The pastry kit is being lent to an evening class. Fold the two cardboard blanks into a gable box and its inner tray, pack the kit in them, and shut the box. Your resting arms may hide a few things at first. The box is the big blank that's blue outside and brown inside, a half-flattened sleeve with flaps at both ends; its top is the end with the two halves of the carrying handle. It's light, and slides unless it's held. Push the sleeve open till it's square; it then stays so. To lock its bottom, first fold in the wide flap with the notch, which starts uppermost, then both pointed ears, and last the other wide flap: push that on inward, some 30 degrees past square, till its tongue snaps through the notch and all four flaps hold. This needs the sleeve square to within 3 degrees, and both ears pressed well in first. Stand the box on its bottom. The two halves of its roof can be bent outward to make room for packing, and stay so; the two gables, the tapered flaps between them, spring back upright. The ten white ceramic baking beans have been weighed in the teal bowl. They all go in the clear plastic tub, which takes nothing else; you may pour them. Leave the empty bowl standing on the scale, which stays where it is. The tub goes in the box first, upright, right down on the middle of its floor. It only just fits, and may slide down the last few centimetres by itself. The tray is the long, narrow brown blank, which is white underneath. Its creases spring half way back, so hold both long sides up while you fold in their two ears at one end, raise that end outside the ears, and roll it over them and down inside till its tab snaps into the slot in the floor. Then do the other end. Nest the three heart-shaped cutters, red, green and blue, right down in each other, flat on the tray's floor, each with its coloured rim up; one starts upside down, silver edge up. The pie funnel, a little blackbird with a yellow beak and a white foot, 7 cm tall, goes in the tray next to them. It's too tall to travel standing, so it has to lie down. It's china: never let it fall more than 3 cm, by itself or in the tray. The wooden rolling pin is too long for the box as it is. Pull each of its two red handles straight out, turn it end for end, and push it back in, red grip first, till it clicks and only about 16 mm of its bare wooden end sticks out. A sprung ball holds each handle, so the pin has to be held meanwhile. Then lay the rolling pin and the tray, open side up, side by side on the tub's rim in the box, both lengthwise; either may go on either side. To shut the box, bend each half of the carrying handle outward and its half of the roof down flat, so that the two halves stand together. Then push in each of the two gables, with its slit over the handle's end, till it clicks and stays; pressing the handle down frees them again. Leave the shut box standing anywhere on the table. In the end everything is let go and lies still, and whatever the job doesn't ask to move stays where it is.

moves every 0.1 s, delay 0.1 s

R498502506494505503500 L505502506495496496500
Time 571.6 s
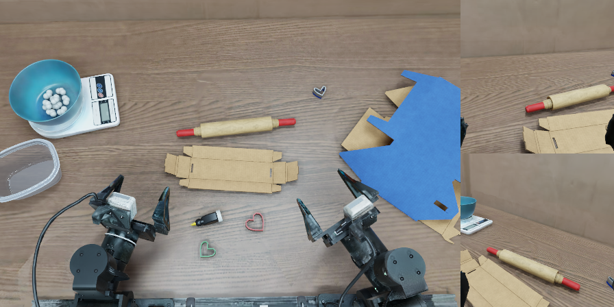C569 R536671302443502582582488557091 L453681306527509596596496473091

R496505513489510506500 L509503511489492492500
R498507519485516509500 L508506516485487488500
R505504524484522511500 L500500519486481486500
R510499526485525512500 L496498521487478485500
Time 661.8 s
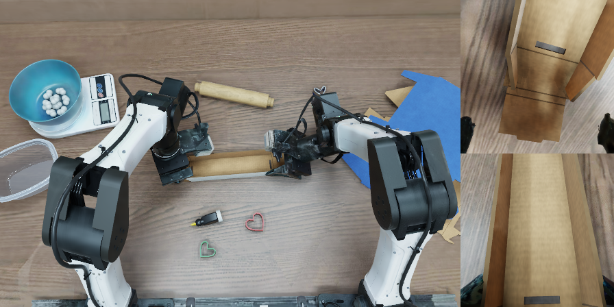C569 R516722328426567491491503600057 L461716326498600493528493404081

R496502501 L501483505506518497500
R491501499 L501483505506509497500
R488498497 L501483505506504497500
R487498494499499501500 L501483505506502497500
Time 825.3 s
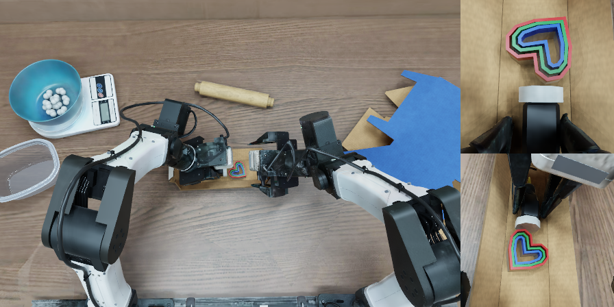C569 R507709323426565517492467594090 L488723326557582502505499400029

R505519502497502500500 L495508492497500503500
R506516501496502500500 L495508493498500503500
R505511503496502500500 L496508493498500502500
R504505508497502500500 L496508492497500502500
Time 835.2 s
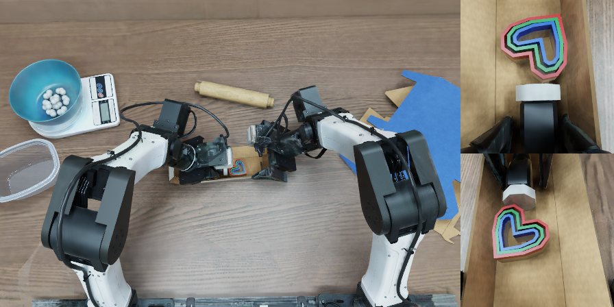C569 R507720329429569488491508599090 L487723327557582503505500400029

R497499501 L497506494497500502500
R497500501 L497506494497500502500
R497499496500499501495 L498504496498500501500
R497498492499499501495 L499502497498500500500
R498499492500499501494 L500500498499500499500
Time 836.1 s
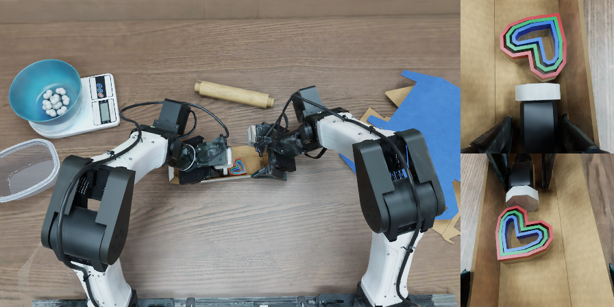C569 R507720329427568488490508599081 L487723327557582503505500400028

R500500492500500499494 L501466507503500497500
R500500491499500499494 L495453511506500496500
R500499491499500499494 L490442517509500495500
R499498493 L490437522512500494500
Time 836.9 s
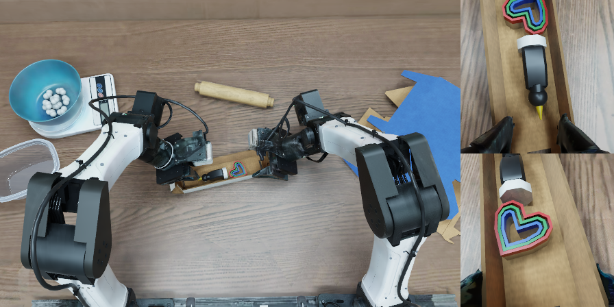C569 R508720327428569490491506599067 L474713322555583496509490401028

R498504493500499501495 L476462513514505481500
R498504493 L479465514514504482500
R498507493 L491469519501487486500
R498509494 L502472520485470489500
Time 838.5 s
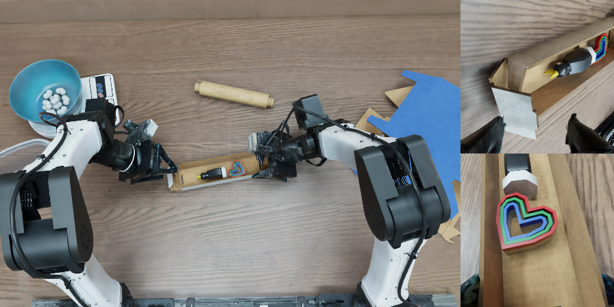C569 R508721327428569493491501600062 L460711319566575499575434507040

R499504497 L495490513507498495512
R499504497 L494489513508498495506
R500503497 L493490513508499495500
R500502498 L493491513508500495500
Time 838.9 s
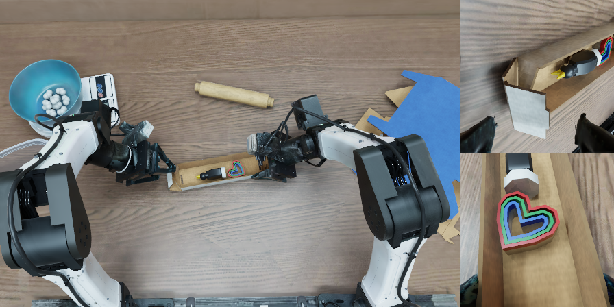C569 R507722326428569492491501600062 L458712318566575500575434509051

L495491514508500495500
R500501499499500501495 L497488514509500496500
R500501499499500501495 L499486514509500496500
R501500500500500501494 L500485514509500496500
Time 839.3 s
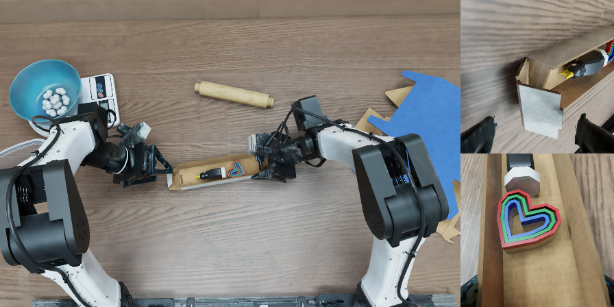C569 R507722326428569492491502600060 L456714318567575500574434509052

R501500500500500500495 L500485514508499496500
L499485514508499496500
L500486513507499496500
L500487512507500497500
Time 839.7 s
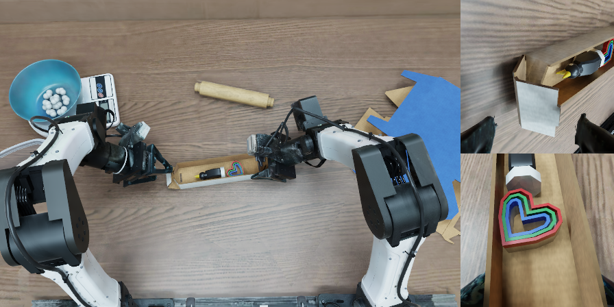C569 R507722326428569491490502600057 L456713319568573501573432508052

L500489510506500498500
L500492506504500499500
L500495504
L499496503
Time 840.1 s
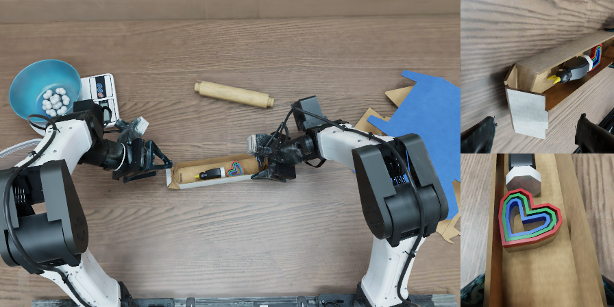C569 R507722326428569491490502600057 L457711321570571504571430506052

L499497502
hold
hold
hold
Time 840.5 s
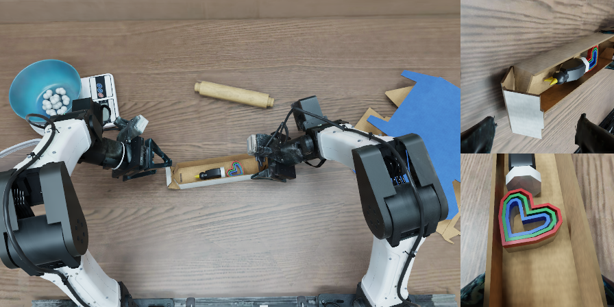C569 R507722326428569491490502600057 L457710322570571505571430504052

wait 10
L505508493500498501500
L511515487500497501500
L515522479495495500500
L518526476491495499500
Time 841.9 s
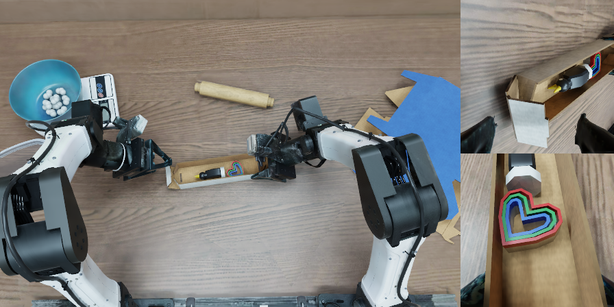C569 R507722326428569491490502600057 L457712322569572511572431501052

L514521481490496498500
L514514488492497499500
L514511497495497499500
L513510494495498499500
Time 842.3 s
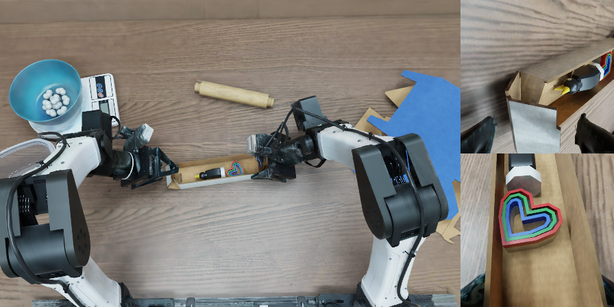C569 R507722326428569491490502600057 L460716321568572512572431505052

L509510490493498499500
L506509488493499499500
L506508489494500499500
L510505489495501499500
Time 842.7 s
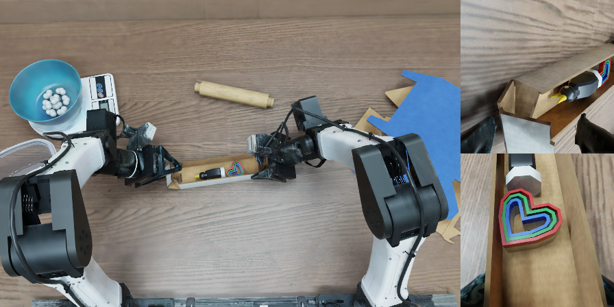C569 R507722326428569491490502600057 L461717321568572513572431506052

L513501490496501499500
L513500491497501499500
L511498493497500498500
L509499493497500497500
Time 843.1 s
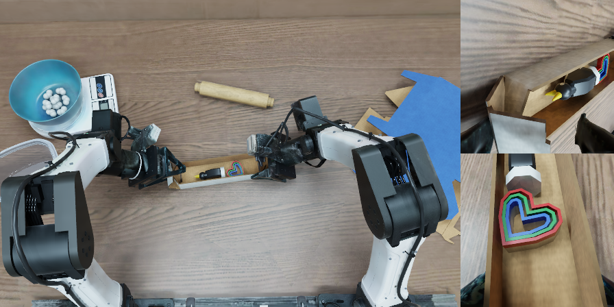C569 R507722326428569491490502600057 L464717320568572511572431507052

L510499493496499496500
L512498494498500493500
L514496496499500491500
L513495496499500492500
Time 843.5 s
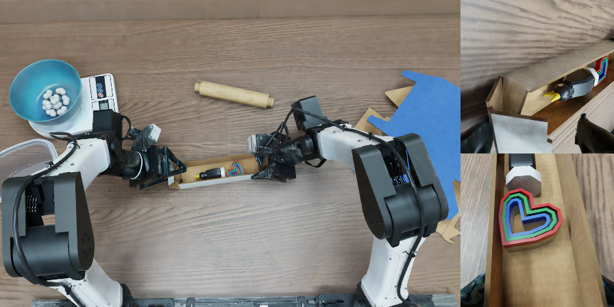C569 R507722326428569491490502600057 L464717320569572512571430508052

L512496495498501493500
L512496494498501493500
L512496494498501493500
L512496494498501493500
L512496494498501493500
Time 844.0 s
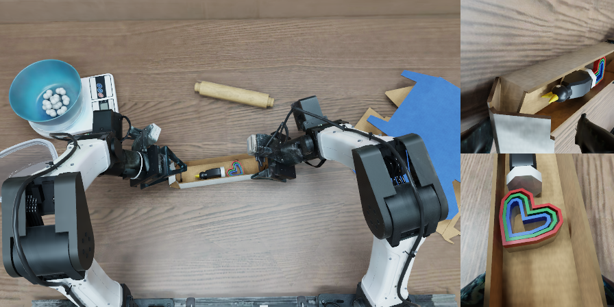C569 R507722326428569491490502600057 L465717321570571512570429508052

L510497495498501495500
L507499496498501497500
L503500497
L501501498
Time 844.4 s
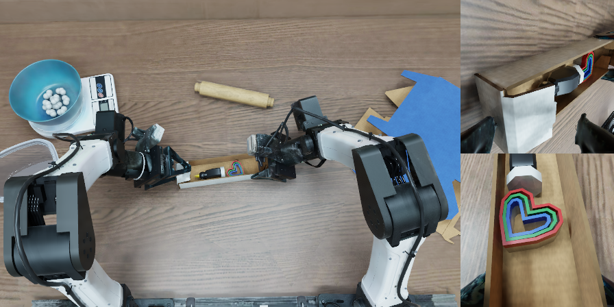C569 R507722326428569491490502600057 L467715320573567511567426508052

L500501498
L500501498
L500501499
L500501499
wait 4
L498503499500500498495
L495506499500500496495
L496505499500500496490
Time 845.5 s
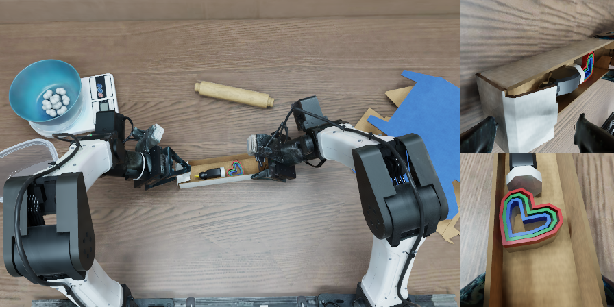C569 R507722326428569491490502599057 L467716320573567511567426508049

L497504499500500496490
L500502500501501501490
L503501500501502504494
L504502501501502506494
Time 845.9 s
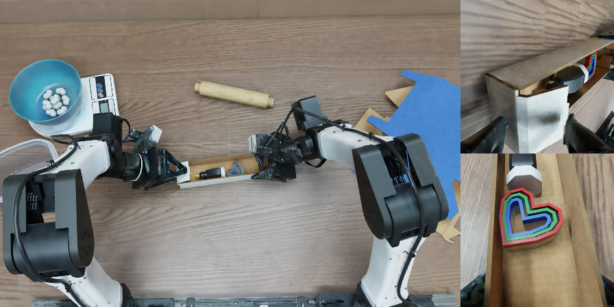C569 R507722326428569491490502599057 L466717320574567511566426509036

L504502501500501508500
L503504501499500509495
L502506500498500509500
L502506500498500507500
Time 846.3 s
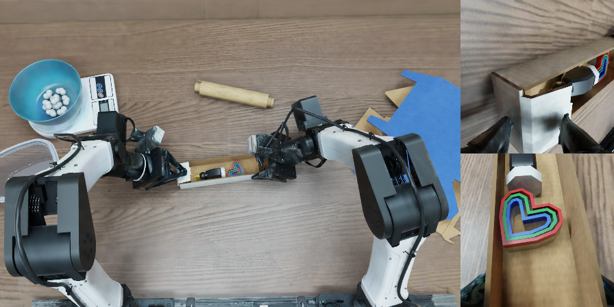C569 R507722326428569491490502599056 L466718319568572510572431509030

L502504500499500504500
L502503501
L502502501
L502502501
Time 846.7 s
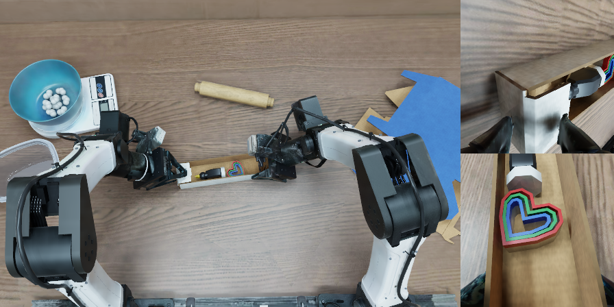C569 R507722326428569491490502599056 L466718319566575509574433510029

L502502501
L502502501
L502502501
L502502501
L502502501
L502502501
L502502501
L502502501
L502502501
L503503501499501510500
L504504501498501518500
L503505502497501525495
L501506503497500527495
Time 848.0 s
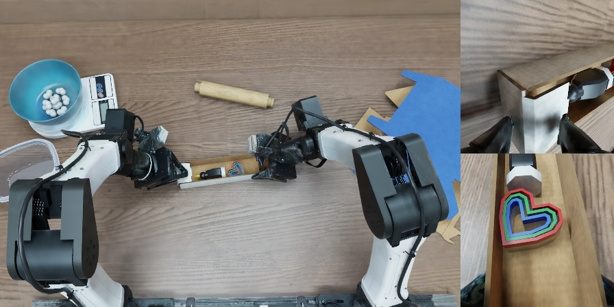C569 R507722326428569491490502599056 L466718319558581508580441510029

L500509502497500528495
L498512502496500528505
L496514500495499529500
L494516500495499529500
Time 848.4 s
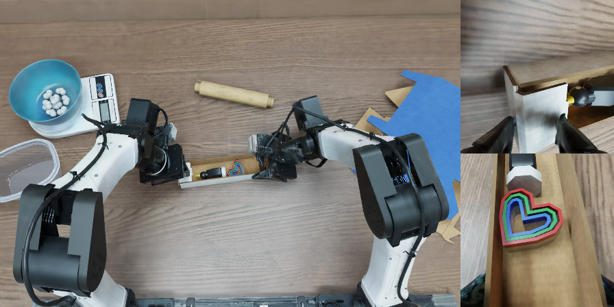C569 R508722326428569491491502600056 L466717319535593505593465511026

L492518499495499530505
L490520499494499530500
L489521499495499523500
L489522499496498516505
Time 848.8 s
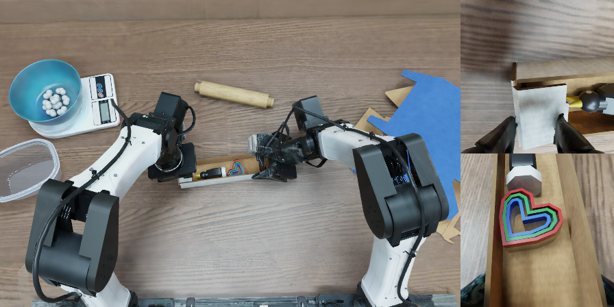C569 R508722326428569491491502600056 L466716319511599503599489510024

L489522499497498510500
L489522499496498509500
L489522498496499508505
L489522499496499508500
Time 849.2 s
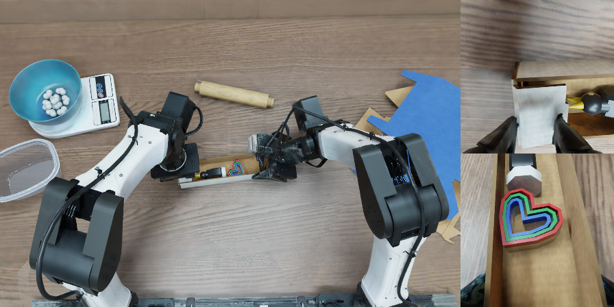C569 R508722326428569491491502600056 L466716319506600503599493511023

L489523499496499508500
L490523499496500508500
L490523498496500508500
L490523499496500508500
L490523499496500508500
L490522499496500508500
L490523498496500508500
L490523499496500508500
L490523499496500507505
L490523499496500507500
L490523498496500507500
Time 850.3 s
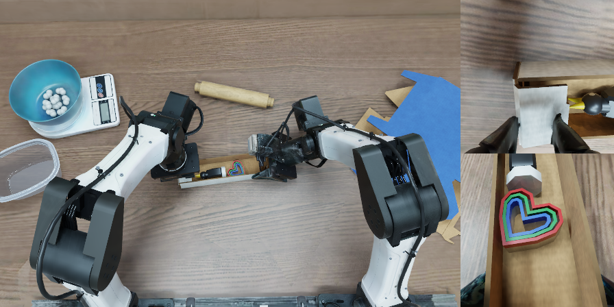C569 R508722326428569491491502600056 L466716319506600503599494512021

L490523498496500507500
L490523498496500507500
L490523498496500507500
L490523498496500507500
L490523498496500507500
L490523498496500507500
L490523498496500507500
L490523498496500507500
L490523498496500507500
L500500500500500500500
hold
L500501500500500500505
hold
L501502501500500500505
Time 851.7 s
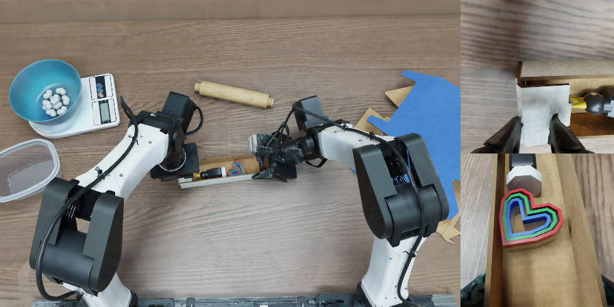C569 R508722326428569491491503600056 L465715319505600503599495512017

L501502501
L501502501500500499505
L502502501
L502502501500500499505
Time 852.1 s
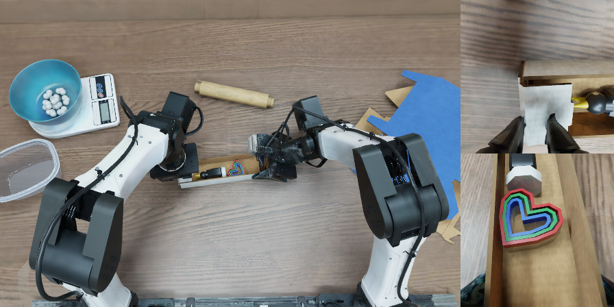C569 R508722326428569491491503600056 L465715319504600503599496512013

L502502501
L503502501500500499505
L503503501
L503503501500500498505
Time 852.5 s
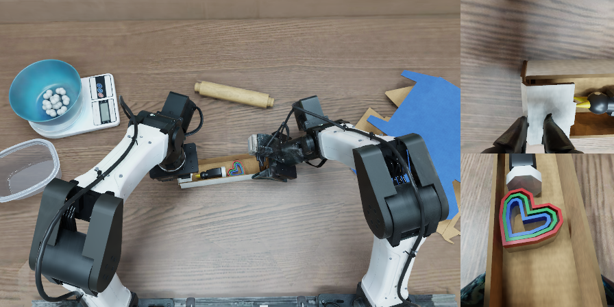C569 R508722326428569491491503600056 L464715319503600503599496512009

L504503501
L504503501500500498505
L504503501
L505503501
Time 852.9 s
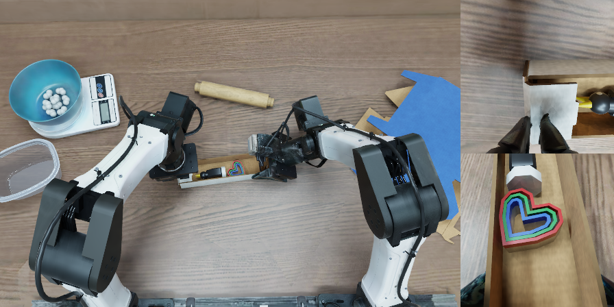C569 R508722326428569491491503600056 L464715319503600503599497512005

L505503501
L505503501
L505503501500500497514
L505503501500500497513
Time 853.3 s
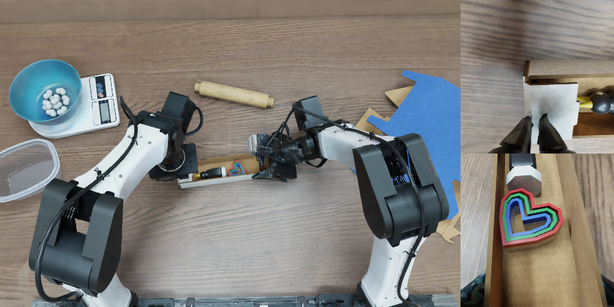C569 R508722326428569491491503600056 L464715319503600503599496512007

L503503501500500499506
L499503501
L499503501
L499503501
L499494503501500500500
L499485506502499499500
L497478505
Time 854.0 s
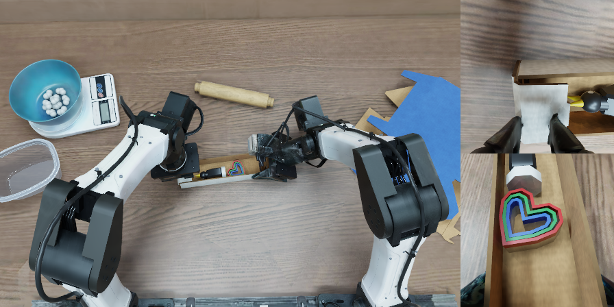C569 R508722326428569491491503600056 L466715319506600503599494511017

L496472504502499497500
L489473505504499491508
L483476508507499485508
L478481506507499481512
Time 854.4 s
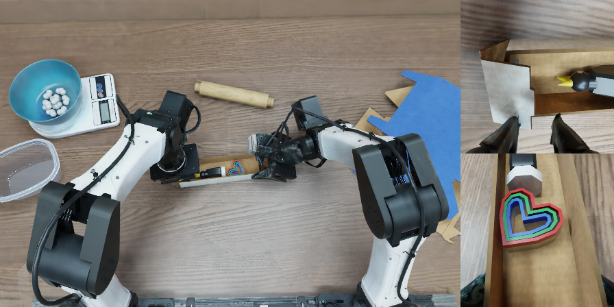C569 R507723326428569492491503600056 L467713317514599499598486513023

L478488502506500479508
L481490501505502478511
L483489502506502477508
L485487504508503477511
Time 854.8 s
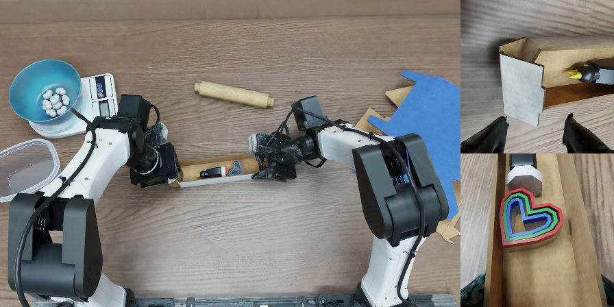C569 R507723326428569492491503600056 L461712316539592500591462518038

L486488504508503479508
L488491504508503484500
L491497503507503488505
L492502503506503490505
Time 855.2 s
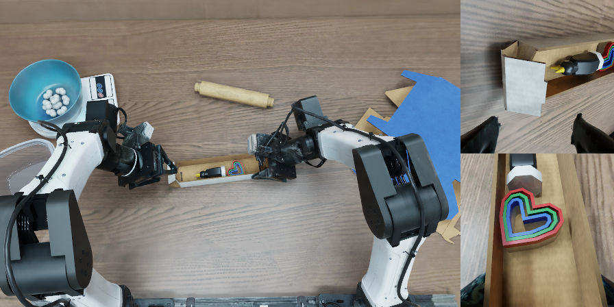C569 R507723326428569492491503600056 L459710317559580505579441515048

L491505505506502491500
L490506505506502492500
L490503504505501496500
L490500503505501499500
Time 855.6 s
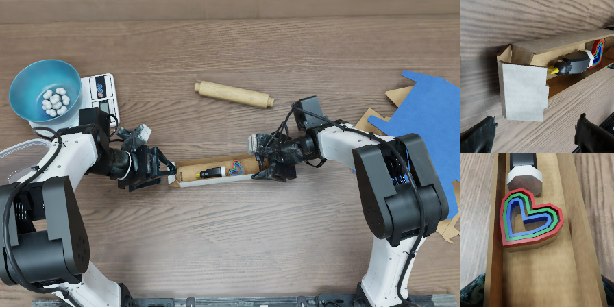C569 R507723326428569492491503600056 L460712317569572507571431512051

L490499503504500502500
L490500503503500503500
L489500503502500504500
L489500503502500504500
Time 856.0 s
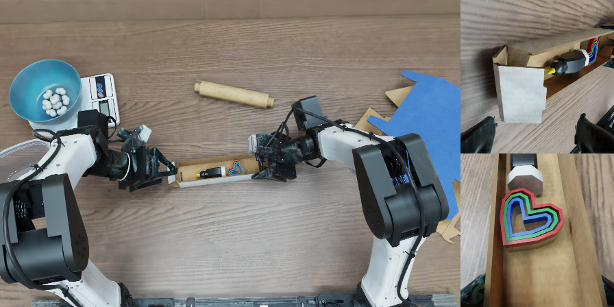C569 R507723326428569492491502600056 L460712317571570508569428510051

L490500503502500504500
L492500503502500504500
L495499503501500503500
L497498503
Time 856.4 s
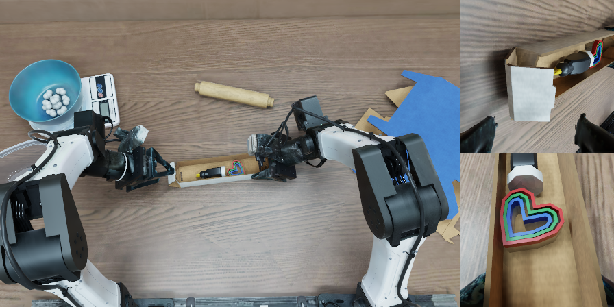C569 R507723326428569492491502600056 L458712317570571509570430509051

L498497504
L499497503
L499498502
L500498501
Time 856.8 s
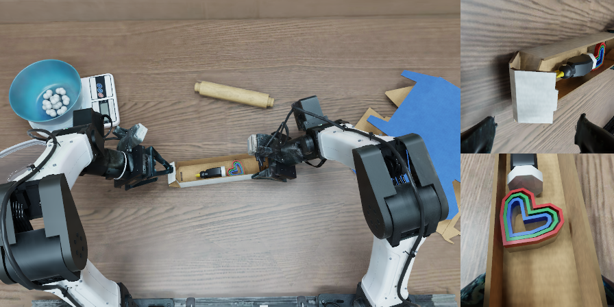C569 R507723326428569492491502600056 L457712318569572509571431509051

hold
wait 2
R500500499 L507509498499500499500
R500499498 L512519496497501499500
R500499498 L512519493496500499500
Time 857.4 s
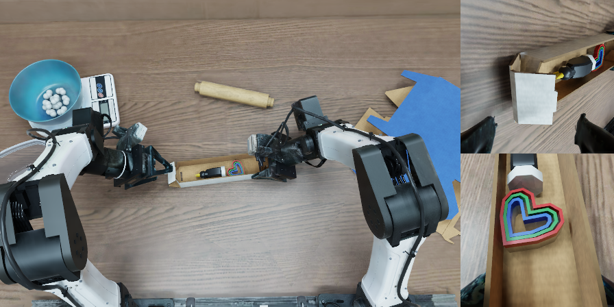C569 R507723326428569492491502600056 L457712319568572511572431507051

R500499499501501501504 L516520489493500498500
R500499500 L516518491495500499500
L516515496496499499500
R500499497 L515513497496498499500
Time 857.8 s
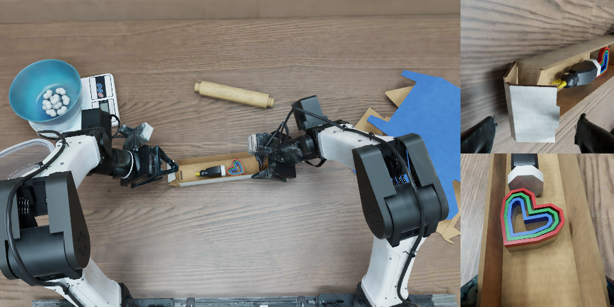C569 R507723327428569493491501600059 L460715320568572511572431505051

R500499497 L511512495495498499500
R500499497 L508512491494498498500
R500499497 L506511490494499499500
R500499497 L505511490494500499500
